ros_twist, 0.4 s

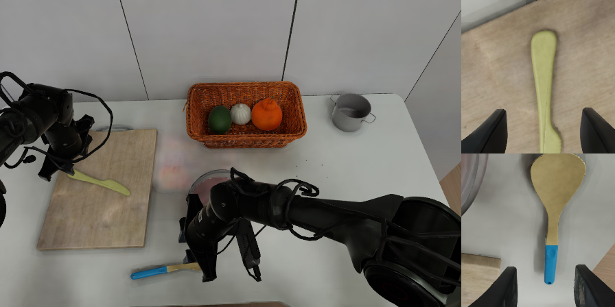R 222 62 88, -6 42 -91, -98 -19 -3, 35. L 434 324 104, 9 19 -98, 91 -40 0, 45. Camera 11 -11 750, 55 -3 -84, -5 -100 0

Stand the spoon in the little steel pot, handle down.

right_twist: {linear: {x: 0.000, y: 0.000, z: 0.001}, angular: {x: 0.00, y: 0.01, z: 0.00}}
right_gripper: {position: 0.035}
left_twist: {linear: {x: 0.001, y: 0.001, z: -0.001}, angular: {x: 0.00, y: 0.00, z: 0.00}}
left_gripper: {position: 0.045}
